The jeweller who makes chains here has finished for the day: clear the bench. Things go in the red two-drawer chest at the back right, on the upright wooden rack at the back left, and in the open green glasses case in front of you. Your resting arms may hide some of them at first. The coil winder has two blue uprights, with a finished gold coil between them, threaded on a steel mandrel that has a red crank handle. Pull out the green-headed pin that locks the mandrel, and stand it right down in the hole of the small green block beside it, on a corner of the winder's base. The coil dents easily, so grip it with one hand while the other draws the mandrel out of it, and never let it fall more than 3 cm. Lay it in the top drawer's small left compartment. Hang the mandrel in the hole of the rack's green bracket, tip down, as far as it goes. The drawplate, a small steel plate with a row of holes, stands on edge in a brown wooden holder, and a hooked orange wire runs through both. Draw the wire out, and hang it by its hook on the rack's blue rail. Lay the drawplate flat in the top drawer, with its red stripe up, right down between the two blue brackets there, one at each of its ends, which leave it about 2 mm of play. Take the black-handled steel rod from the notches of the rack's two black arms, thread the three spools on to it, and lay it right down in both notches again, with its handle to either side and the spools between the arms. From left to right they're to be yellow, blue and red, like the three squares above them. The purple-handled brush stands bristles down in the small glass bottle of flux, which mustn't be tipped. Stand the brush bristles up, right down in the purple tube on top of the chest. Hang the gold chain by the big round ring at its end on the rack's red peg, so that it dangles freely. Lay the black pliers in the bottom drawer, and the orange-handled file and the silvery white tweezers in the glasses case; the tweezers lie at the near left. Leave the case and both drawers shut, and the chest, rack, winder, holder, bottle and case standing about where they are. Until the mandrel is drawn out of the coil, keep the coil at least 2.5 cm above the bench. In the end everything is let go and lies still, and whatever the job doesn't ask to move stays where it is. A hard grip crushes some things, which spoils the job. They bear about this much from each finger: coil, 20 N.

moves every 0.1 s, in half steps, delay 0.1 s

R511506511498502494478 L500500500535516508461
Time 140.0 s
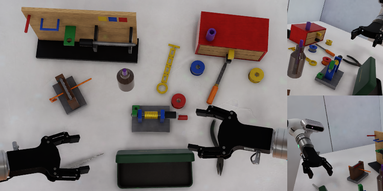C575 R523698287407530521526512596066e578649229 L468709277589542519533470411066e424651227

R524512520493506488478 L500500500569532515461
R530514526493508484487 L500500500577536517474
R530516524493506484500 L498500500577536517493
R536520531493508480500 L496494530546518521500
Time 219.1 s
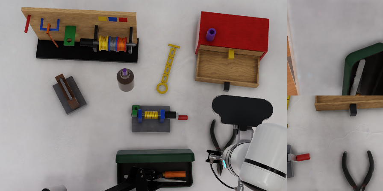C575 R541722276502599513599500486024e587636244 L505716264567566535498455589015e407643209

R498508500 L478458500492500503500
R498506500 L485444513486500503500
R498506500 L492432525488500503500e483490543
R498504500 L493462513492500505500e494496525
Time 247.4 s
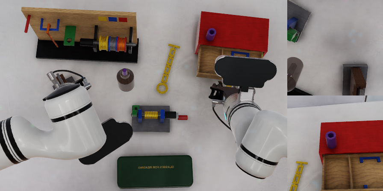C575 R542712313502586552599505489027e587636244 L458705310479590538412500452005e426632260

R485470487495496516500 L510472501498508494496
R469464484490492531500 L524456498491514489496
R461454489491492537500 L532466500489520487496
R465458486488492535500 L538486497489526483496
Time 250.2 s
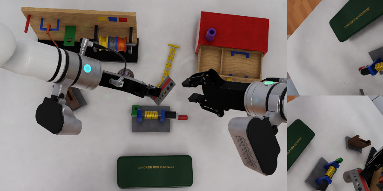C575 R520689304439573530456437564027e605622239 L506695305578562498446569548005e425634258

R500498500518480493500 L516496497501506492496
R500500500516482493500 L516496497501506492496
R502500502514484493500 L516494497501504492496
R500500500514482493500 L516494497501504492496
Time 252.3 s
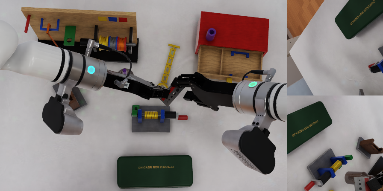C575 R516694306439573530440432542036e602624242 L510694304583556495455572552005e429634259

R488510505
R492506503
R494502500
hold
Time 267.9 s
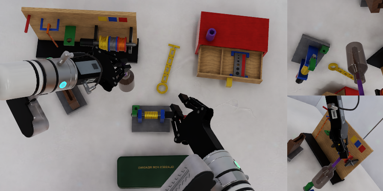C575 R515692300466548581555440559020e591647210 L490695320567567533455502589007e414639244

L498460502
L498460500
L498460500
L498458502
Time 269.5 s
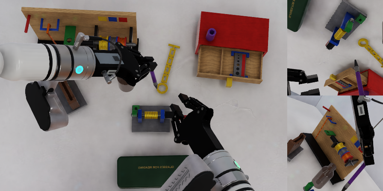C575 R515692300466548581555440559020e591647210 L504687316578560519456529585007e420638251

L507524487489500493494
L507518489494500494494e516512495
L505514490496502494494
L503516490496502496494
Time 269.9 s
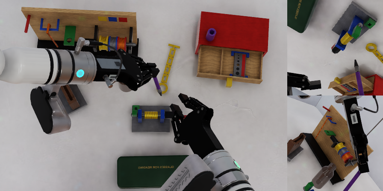C575 R515692300466548581555440559020e591647210 L505692314580558516458535584007e422639251

L504512494496500496494
L506508496
L504508494496500496494
L504508494
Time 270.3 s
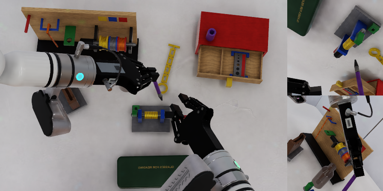C575 R515692300466548581555440559020e591647210 L505694313581557514459538583007e423640250

L504508496
L504502498465478492494
L502500498433456487494
L504498498425450487494
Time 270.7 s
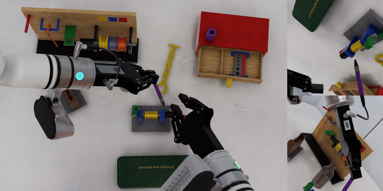C575 R515692300466548581555440559020e591647210 L505695313582556514449560562007e424640251

L504500500425448487494
L502500500425450487494
L502500500425450487494
L502500498425450487494
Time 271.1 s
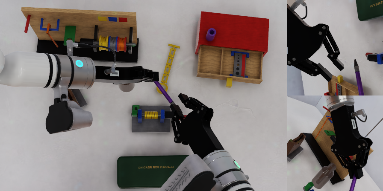C575 R515692300466548581555440559020e591647210 L505695313582556513444583495007e424640251

L502500500425448487494
L502500498457472493494
L502500498492494499494
Le508506497
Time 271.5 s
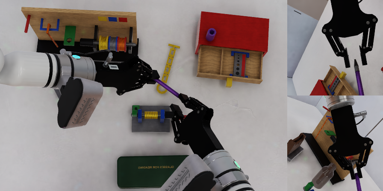C575 R515692300466548581555440559020e591647210 L505694313582556514454578457007e425640251

hold
L502502498
hold
hold
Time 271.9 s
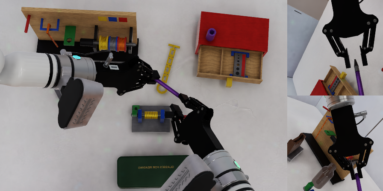C575 R515692300466548581555440559020e591647210 L505695313582556513454578457007e425641251

hold
hold
hold
hold
hold
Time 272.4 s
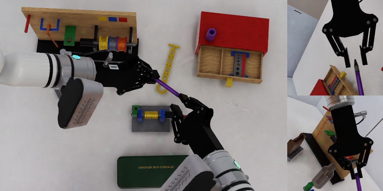C575 R515693300466548581555440559020e591647211 L505695313582556514454578457007e425641251

R495506512
R489512521500498500500
R490508525
R493504515
R495502512
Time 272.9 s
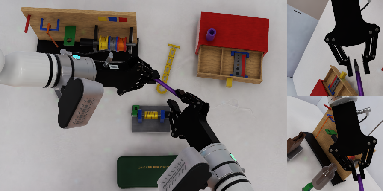C575 R514695303465548580554440559020e590648213 L505695313582556514454578457007e425641251

R495504512
R495504514
R493504513502498500500
R495502512
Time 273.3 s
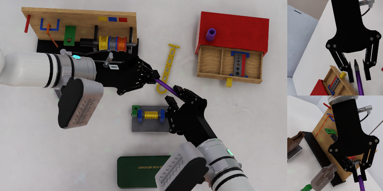C575 R512696306465548580553440560020e589648215 L505695313582556514454578457007e425641251

R495502512
R497502510
R498500506
R500498504
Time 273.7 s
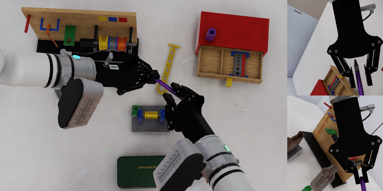C575 R512697307464548580553440560020e588648215 L505695313582556514454578457007e425641251

R500496502
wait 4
R500500502500500500494
R500500502500500500494
R500500500500500500490
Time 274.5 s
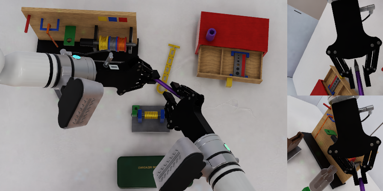C575 R512696307464548580553440559014e588648216 L505695313582556514454578457007e425641251

R500502500498500500491
R500502500500500500493
R502500500500500500495
R502500500500500500495
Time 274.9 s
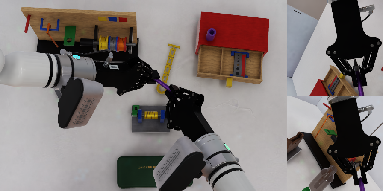C575 R512696307464548580553440559007e588648216 L505695313582556513454578457007e425641251

R500500500500500500495
R500500500500500500504
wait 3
L500500500500500500514
L500500500500500500511
L500500500500500500508
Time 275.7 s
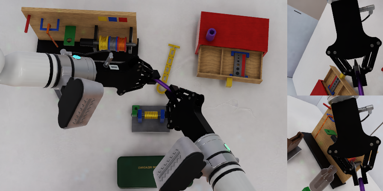C575 R512696307464548580553440560007e588648216 L505695313582556514454578457017e425641251

hold
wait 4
R511496517499498492500 L482488495
R523494534499496484500 L463476493
R529488546499496482500 L449472494
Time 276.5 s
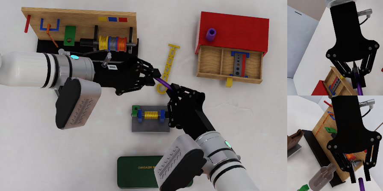C575 R514696311466550579549438561007e589646221 L502692312582556513454578457017e423640250

R527488544499496482500 L450470496
R527488544499496482500 L470482498466476494500
R527490544499496482500 L488496499429452489500
R529490546499496482500 L498500498421446488500
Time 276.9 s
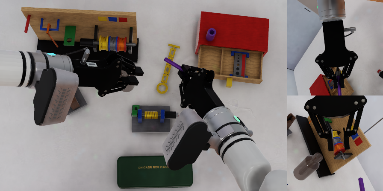C575 R520694319471556578539433563007e592640233 L496688311582556513468564430017e419639249

R529490544499496482500 L498500500421446488500
R529488544499496482500 L498500502421446488500
R529490544497496482500 L498500502421446488500
R529488546497496482500 L500498500423446487500
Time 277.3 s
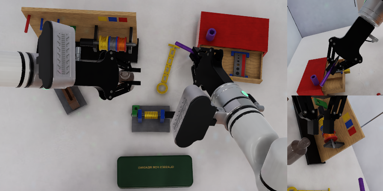C575 R525693328475561576529430565007e593631243 L496689311582556513508511401017e419639248

R527488546499494482500 L500498500423446485500e512510495
R527486546499494484500 L500502500421446486500e514510495
R527488544497494484500 L502504496421448488500
R527490544497494482500 L500502498421448488500
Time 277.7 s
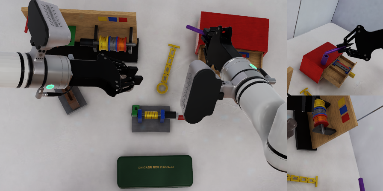C575 R531691337480565573517429568007e593622252 L496688311582556513545452424017e420641248

R527488544497494482500 L500500500421446488500
R514492525502484476500 L500502500421446488500
R503494510508472467500 L500500500423446487500
R498500500508466465500 L498512494457468509500
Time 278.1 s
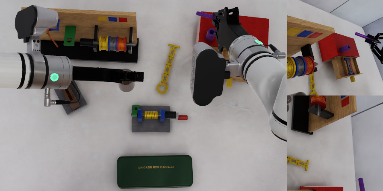C575 R535690342484568572495427568007e591614257 L496688311582556513557419488017e420641248

R500496504510466465500 L497522488488492531500
R502496502510468465500 L497524486497502538500
R500496502510468465500 L493526488497502538500e514490523
R498496502510466465500 L493526486497502538500e522490526
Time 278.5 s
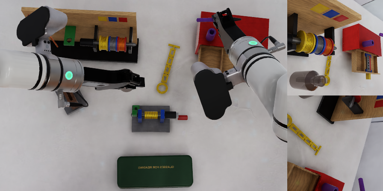C575 R535690342484567572457429556007e589608261 L495694308563577511578437497017e422639251

R498498502507466463500 L499526484497502538500
R498496502512454449500 L499524484497502538500
R498494504515440435500e487474513 L499522486497502538500
R498496502517434431500e487476511 L499522486497502536500
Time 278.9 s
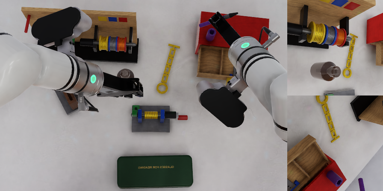C575 R535690342484567572420448530007e587602263 L494699305542590508591458499017e427636257

R498498502515436433500 L501522486497502536500
R498496502516440437500 L499520486496502534500
R494492506514450449500e486482507 L503514490496504530500
R498496502511460457500e496496502 L501512492496502524500
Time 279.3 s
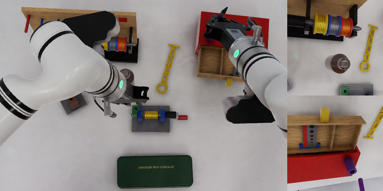C575 R535690342484567572402494484007e583597266 L494704302517598504598483500017e438632264

R500500500504480478500 L502506496499502512500
R500506500502494494500 L500506494499500510500
R500508500 L498508494499500514500
R500514498e517534489 L502508494499502514500
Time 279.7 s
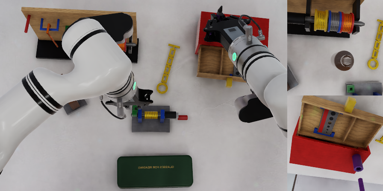C575 R534690343483566573403500477007e584599265 L494705301509600503600491499017e445629266

R498514498e519538487 L502508494499500514500
R506518494 L500508494499500514500
R502514496 L502506494499502510500
R498506500 Le509486507
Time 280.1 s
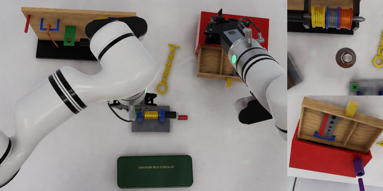C575 R535692342484567573402500478007e586602264 L494707300501600502600499499017e449628267

Re508516493 Le501490508
Re508514493 L498498504
R502506496 L498498504
R500504498
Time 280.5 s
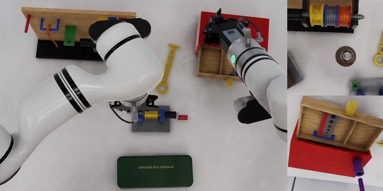C575 R535692343483567573403500478007e586604263 L494707299500600502600500499017e450627268

hold
hold
hold
R500506498 L500506500
R502510498498500498500 L500512500
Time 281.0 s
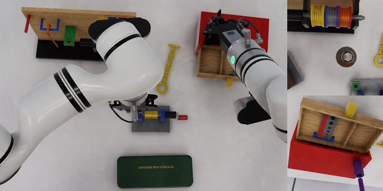C575 R535693342484567572402500478007e586605263 L494707300501600502600499499017e450627268

R502514498 L498516498
R498516500e509536485 L498518498
R496522498e511548481 L500516498
R504530494 L500514498
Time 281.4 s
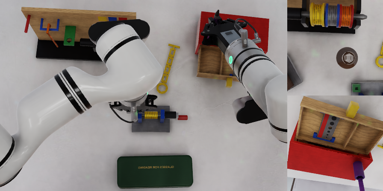C575 R534694344483566573403501477007e586608262 L494710300501600502600499499017e450627268

R505534490 L500512496e496494504
R507532485 L498508496e496490506
R509534481494502500500e505528486 L498502502
R509536479492504501500e507532483 L498504502
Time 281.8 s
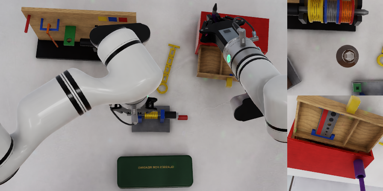C575 R533695345483565574403502476007e587613261 L494712300501600502600500499017e449627268

R509540479492504501500 L500506500
R508542477492504501500 L500506498
R510544475492504501500 L500506498
R510546473490504501500 L500506498
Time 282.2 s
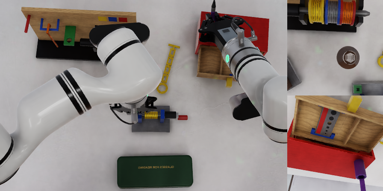C575 R533696346483564575403502477008e587616259 L494712300501600502600499499017e449627268

R510542473490504501500 L498506498
R510538473490502501500 L498504498e498492504
R500500500500500500500 L500500500
R500500500500500500500 L500500500
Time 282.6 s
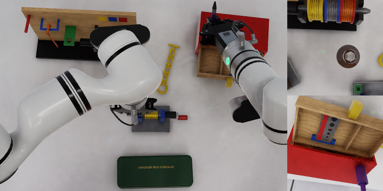C575 R534699344484566574403502477007e587616259 L494713299500600502600500499017e449626268

R498496504
L498502498
L500502498
hold
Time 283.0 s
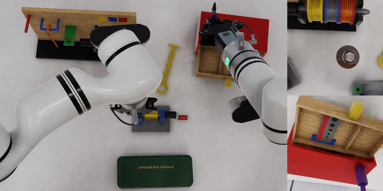C575 R534698345484565574403501477007e587617258 L494713299500600502600500499017e449626268

R502500498504500502500 L498502498500500500494
R502498496508500503500 L498502498500500500494
R502498496510500503500 L498502500500500500491
R502498496510500503500 L500500500500500500493
R502500496510500503500 L500500500500500500494
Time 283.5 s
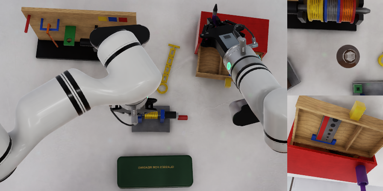C575 R534698344482559579403501477007e589622255 L494713299501600502600499499010e449626268

R502500496510500503500 L500500500500500500495
R502500494510502503500 L500500500500500500495
R502498494512502505500 L500500500500500500504e498488506
R502500496512500505500 Le499488508
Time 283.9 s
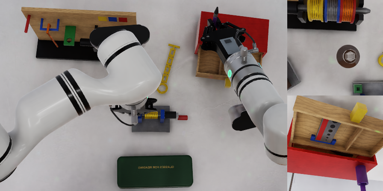C575 R534697344481553583403500478007e590627250 L494713299500600502600500499010e449626269

R502502496510500503500
R502500496510500503500
R502498496510500503500
R502500496506500502500
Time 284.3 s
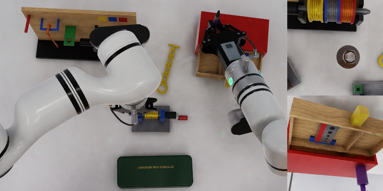C575 R534697343480546586403500477007e590632246 L494713299501600502600499499010e448625269

hold
hold
hold
hold
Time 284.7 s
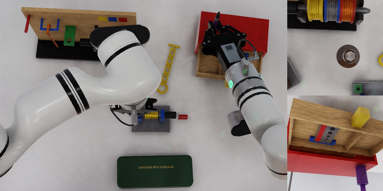C575 R534697343480546587403500477007e590634244 L494713299501600502600499499010e448625269

hold
hold
hold
R500502500 L500488500
R500504500 L500476500
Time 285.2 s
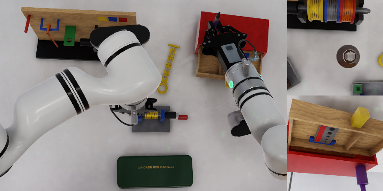C575 R534697343480545587403500477007e590634244 L494713299500600502600500499010e448624270

R500506500 L500470502
R500508500 L500470502
R500508500 L503474516
R500508500 L504480530
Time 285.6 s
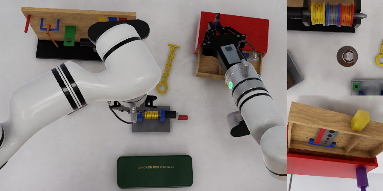C575 R534699343480545587403500477007e589635244 L494707300500600502600500499010e448622271

R500510500 L504506530500502502500
R500512500 L505526520
R500510500 L509530507
R500508500 L506524502
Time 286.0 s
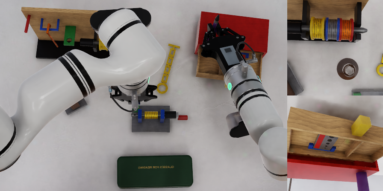C575 R534701343480545587403500477007e589636243 L494710305499600502600501499010e452621271

R500506500 L504520498
R500504500 L502518496
R500504500 L500516496
R500504500 L502514498
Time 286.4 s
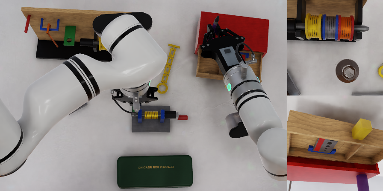C575 R534701343480545587403500477007e588636243 L494714305500600502600501499010e454622270

L502512498
R500504500 L502512498
R500504500 L502512498
L500510496
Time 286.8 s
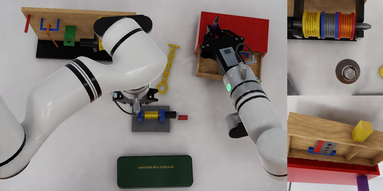C575 R534702343480545587403500477007e588636243 L494716305500600502600501499010e454623270

L500506498
Le496494504
Le496494504
hold
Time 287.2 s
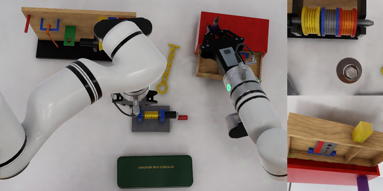C575 R534702343480545587403500477007e588637243 L494717304499600502600501498010e454622270

hold
hold
hold
R500500500500500502514 L500502496
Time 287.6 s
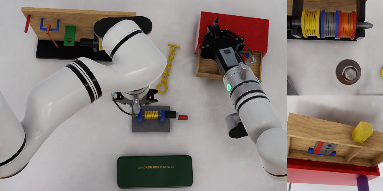C575 R535702343480546587403499477008e588637242 L494717305499600502600501498010e454622270

R500500500500500502513
R498498500500500500509 L500502498
R496498500 L500502500
R496498502 L500504500
